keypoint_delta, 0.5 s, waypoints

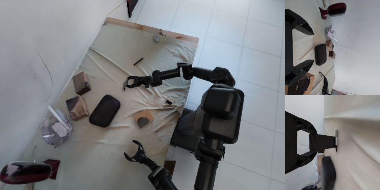R -150 1319 536, -86 49 14, -16 0 -99, 69. L -113 1146 -44, -78 31 54, 57 0 82, 92. Camera 1449, 0 96 29, 100 0 0

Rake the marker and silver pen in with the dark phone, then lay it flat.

R616501479493501458507500540 L500500500498500496503500504
